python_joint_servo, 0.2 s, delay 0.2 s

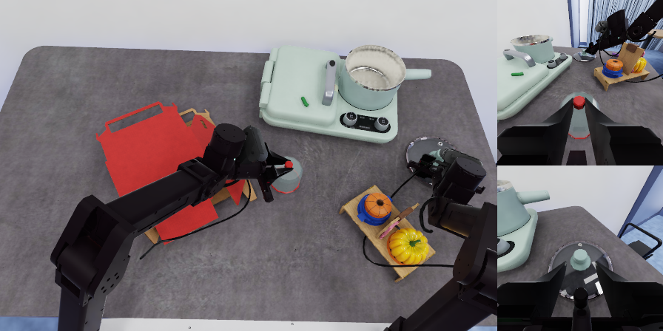R joints -27 107 48 32 -1 0, 435 -523 58, 79 -39 -48, -45 -90 0, 54. L joints -36 121 83 10 36 18, 396 -117 117, 22 -89 -40, -97 -24 0, 19. Camera 0 2 850, 48 -4 -88, -2 -100 3
right.servo_j([-0.465, 1.863, 0.835, 0.564, -0.010, -0.002])
right.gripper.move(0.054)
left.servo_j([-0.630, 2.106, 1.446, 0.167, 0.626, 0.313])
left.gripper.move(0.019)

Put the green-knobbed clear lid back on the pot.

right.servo_j([-0.468, 1.953, 0.894, 0.605, -0.016, -0.005])
right.gripper.move(0.055)
left.gripper.move(0.000)
